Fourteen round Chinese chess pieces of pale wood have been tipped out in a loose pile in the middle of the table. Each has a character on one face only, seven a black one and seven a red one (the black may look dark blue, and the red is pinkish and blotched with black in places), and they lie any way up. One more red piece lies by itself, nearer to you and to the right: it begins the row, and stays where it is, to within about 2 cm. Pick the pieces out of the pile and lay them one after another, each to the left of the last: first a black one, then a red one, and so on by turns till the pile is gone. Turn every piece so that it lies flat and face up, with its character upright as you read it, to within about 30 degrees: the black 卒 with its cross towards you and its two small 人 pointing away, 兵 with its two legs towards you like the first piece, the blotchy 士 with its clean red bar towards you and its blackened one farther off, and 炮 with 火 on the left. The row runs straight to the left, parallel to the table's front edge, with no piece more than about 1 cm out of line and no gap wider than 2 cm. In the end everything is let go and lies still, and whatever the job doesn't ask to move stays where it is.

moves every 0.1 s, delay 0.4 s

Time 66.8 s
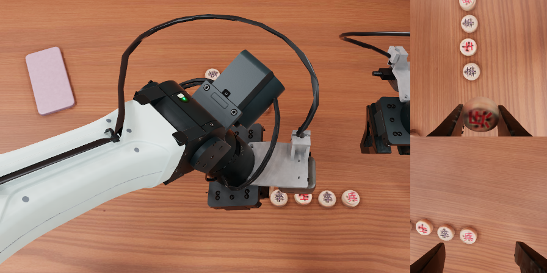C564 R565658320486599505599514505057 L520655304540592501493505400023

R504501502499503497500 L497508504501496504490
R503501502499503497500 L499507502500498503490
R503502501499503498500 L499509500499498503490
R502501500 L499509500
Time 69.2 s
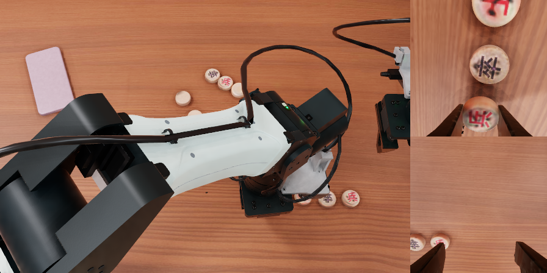C564 R571660321499600499600501498057 L519676309502600507510507401023

L497503500
L497503500
L497503500
L497504499
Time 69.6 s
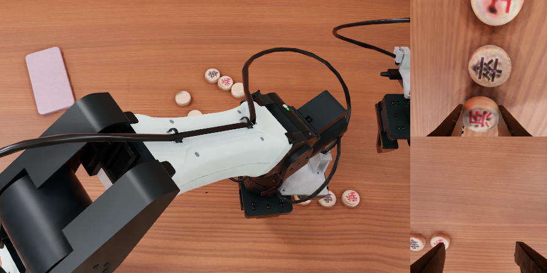C564 R571660321499600499600501498057 L519677309501600507510506401023

L496503499
L496503498
L496503498
L497503499
L498502499
L498501500
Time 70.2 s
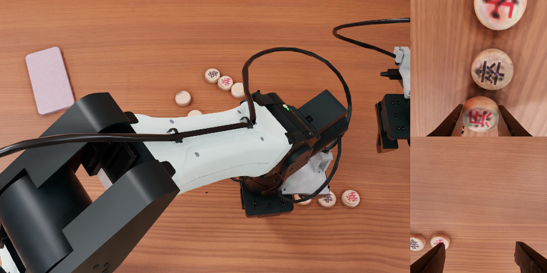C564 R571660321499600499600501498057 L520677309502600507510507401023

hold
hold
hold
L500500500
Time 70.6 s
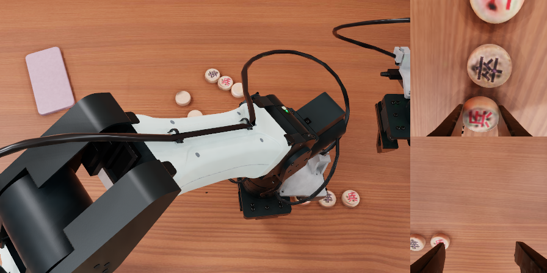C564 R571660321499600499600501498057 L519678309501600507510507401023

L500501500
L500501500500500501514
L500501500500500501510
L500500500500500501507
hold
L504485502502500497500
L507472505505500494500
L501457515504491493500
